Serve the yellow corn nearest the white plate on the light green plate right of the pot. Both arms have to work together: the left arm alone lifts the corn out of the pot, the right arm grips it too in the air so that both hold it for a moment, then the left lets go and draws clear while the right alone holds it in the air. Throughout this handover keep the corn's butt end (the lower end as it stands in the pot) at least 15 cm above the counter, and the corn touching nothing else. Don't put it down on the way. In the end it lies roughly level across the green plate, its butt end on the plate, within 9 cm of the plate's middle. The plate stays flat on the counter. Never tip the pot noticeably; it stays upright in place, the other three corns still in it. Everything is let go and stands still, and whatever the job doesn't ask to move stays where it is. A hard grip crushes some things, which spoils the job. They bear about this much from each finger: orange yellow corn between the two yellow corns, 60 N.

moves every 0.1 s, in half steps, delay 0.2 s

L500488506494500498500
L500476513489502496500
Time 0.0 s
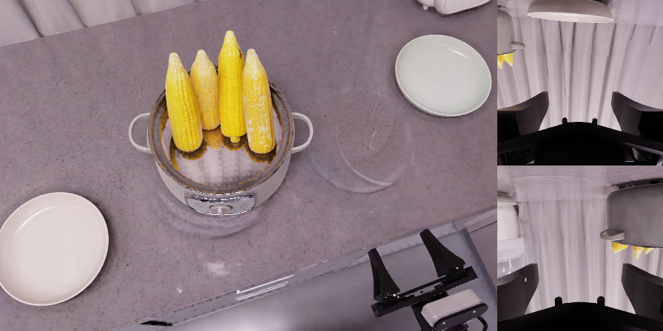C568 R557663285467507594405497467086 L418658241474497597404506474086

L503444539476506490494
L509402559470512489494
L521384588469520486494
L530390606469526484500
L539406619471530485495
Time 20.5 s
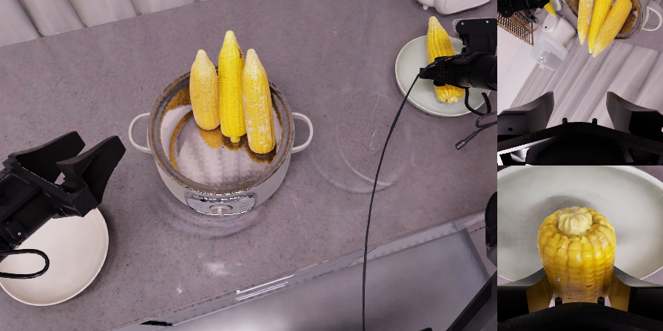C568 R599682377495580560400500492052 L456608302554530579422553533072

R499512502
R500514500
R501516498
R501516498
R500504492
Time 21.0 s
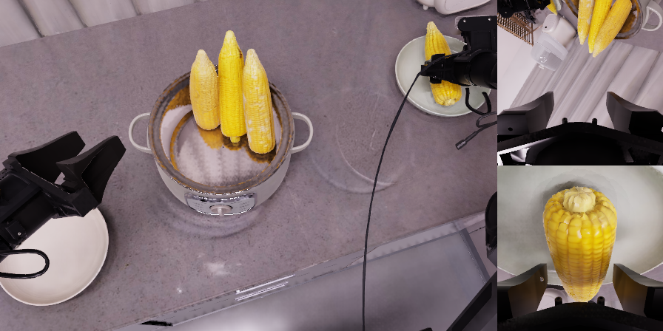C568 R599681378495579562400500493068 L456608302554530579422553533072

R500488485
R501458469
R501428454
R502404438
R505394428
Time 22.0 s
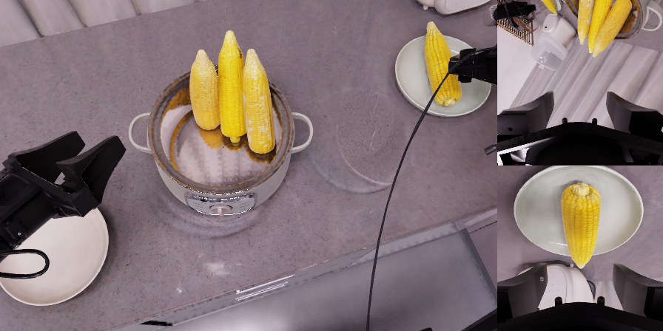C568 R601659365495579562400501491068 L456608302554530579422553533072

R501504496
R501504496
R501504496
R501504498
hold
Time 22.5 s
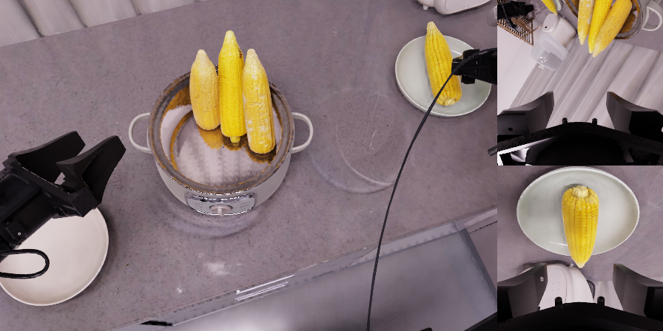C568 R601658364495579561400500491068 L456608302554530579422553533072

hold
hold
hold
hold
hold
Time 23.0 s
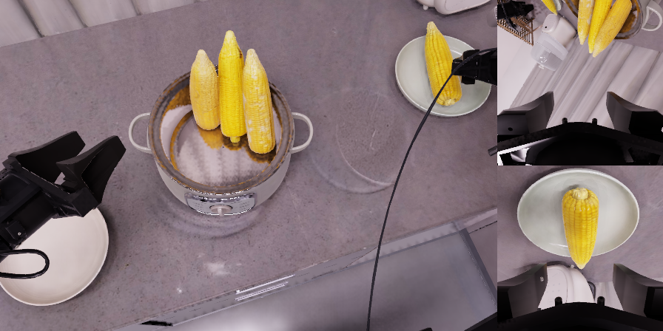C568 R601658364495579560400500492068 L456608302554530579422553533072

hold
hold
hold
hold
hold
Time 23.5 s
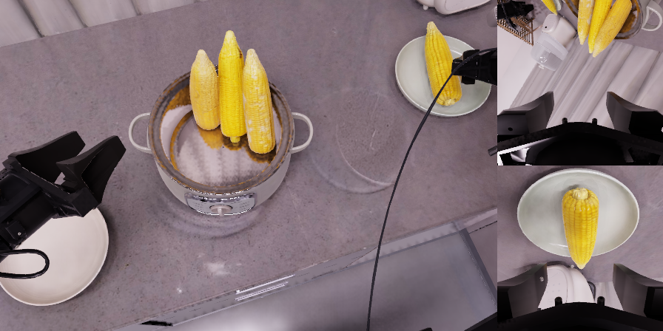C568 R601658364495579560400500492068 L456608302554530579422553533072

hold
hold
hold
hold
hold
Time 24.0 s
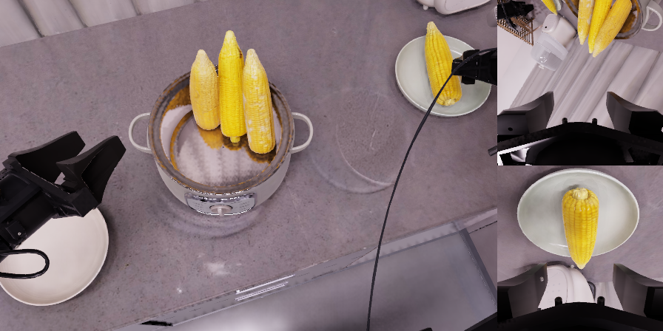C568 R601658364495579560400500492068 L456608302554530579422553533072

done
